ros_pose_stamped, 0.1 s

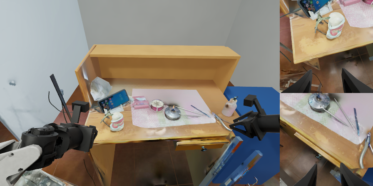R 512 -316 147, 56 44 -70, 63 -78 1, 34. L 452 236 171, 69 -14 -71, -20 -98 0, 43. Base. Camera 155 61 577, 79 0 -61, 0 -100 0
right_pose: {position: {x: 0.5120, y: -0.3155, z: 0.1472}, orientation: {x: -0.869, y: -0.308, z: -0.367, w: 0.123}}
right_gripper: {position: 0.0337}
left_pose: {position: {x: 0.4520, y: 0.2358, z: 0.1713}, orientation: {x: 0.920, y: -0.094, z: 0.379, w: 0.038}}
left_gripper: {position: 0.0435}
base: {forward: 0.0000, left: 0.0000, turn_left: 0.000}

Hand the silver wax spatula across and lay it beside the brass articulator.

right_pose: {position: {x: 0.5121, y: -0.3156, z: 0.1474}, orientation: {x: -0.869, y: -0.308, z: -0.367, w: 0.122}}
right_gripper: {position: 0.0339}
left_pose: {position: {x: 0.4520, y: 0.2355, z: 0.1712}, orientation: {x: 0.920, y: -0.093, z: 0.378, w: 0.038}}
left_gripper: {position: 0.0442}
base: {forward: 0.0095, left: -0.0021, turn_left: 0.000}
